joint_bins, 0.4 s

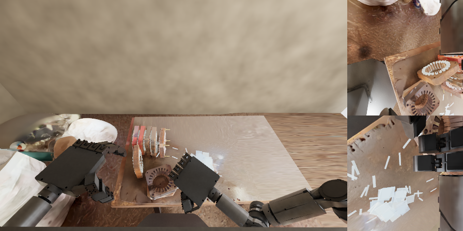R joints 142 -78 -43 76 -74 -67 -54, 293 -47 84, 26 -5 -96, -96 -11 -26, 13, tips -110 -58 136, -102 -70 132, -77 -85 134, -52 -80 42, -34 -101 42. L joints -110 -54 9 127 -112 81 -91, 251 230 228, -8 -12 -99, 91 41 -12, 131, tips -106 20 158, -179 163 137, -155 185 137, -47 84 40, -29 104 40. Torso joints 11. Base. Camera 33 -1 758, 72 0 -70, 0 -100 1

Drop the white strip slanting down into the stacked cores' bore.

123 84 154 55 123 178 181 17 128 128 128 128 128 128 128 128 128 128 128 128 128 128 128 128 128 128 128 128 128 128 197 128 128 128 128 128 128 128 128 128 128 128 128 128 128 128 128 128 128 128
